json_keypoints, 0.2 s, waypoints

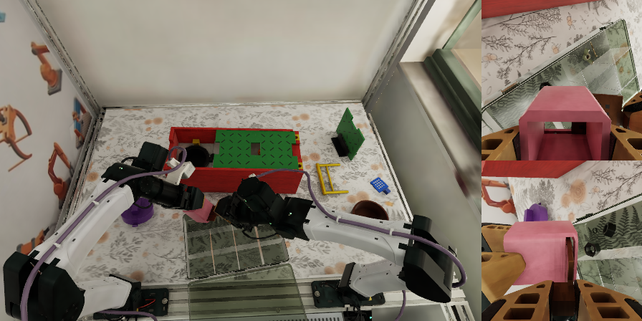R 199 51 159, 32 72 -62, -23 -58 -78, 14. L 229 125 155, 6 -59 -80, -30 -78 55, 54. Camera -102 16 879, 54 -3 -84, -5 -100 1
{"right": {"points": [161.2, -35.3, 233.0, 203.2, 60.8, 172.1, 195.4, 40.9, 145.1]}, "left": {"points": [221.1, 196.8, 250.8, 217.7, 96.8, 175.0, 239.7, 154.2, 134.2]}}

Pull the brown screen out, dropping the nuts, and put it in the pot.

{"right": {"points": [155.4, -39.9, 254.5, 197.9, 52.7, 190.4, 193.7, 41.4, 174.3]}, "left": {"points": [222.5, 199.7, 247.0, 227.1, 122.1, 154.1, 236.6, 149.0, 137.9]}}
